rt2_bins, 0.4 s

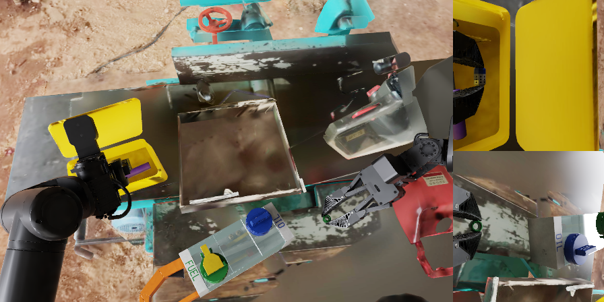R 269 -281 13, 6 71 -71, 100 -9 0, 16. L 617 102 22, 59 -8 -81, -13 -99 0, 26. Camera 173 34 757, 42 -23 -88, -48 -88 0

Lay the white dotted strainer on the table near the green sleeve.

0 128 128 128 128 128 128 175 129 128 129 128 127 128 255
